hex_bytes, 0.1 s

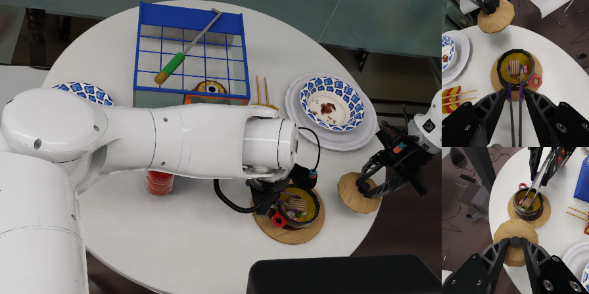R 449 741 403, -42 88 -21, -46 0 89, 18. L 265 771 386, 44 89 12, -15 21 -97, 26. Camera 856, 16 83 53, 98 -19 0

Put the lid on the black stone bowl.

800800800800800800D168017FB7FF819807809710
